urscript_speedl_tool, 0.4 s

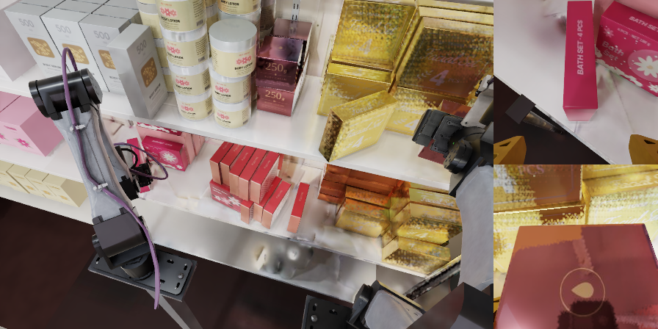R 389 382 375, 43 49 76, 87 -1 -49, 88. L -358 724 537, -25 66 71, 94 1 33, 67. Camera 498, 0 78 62, 100 0 0

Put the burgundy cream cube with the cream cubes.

speedl(in_tool([-0.036, -0.065, -0.094, 0.07, -0.01, -0.06]), a=5) # right
rq_move(66) # right
speedl(in_tool([0.000, 0.000, 0.000, 0.00, 0.00, 0.00]), a=5) # left
rq_move(68) # left
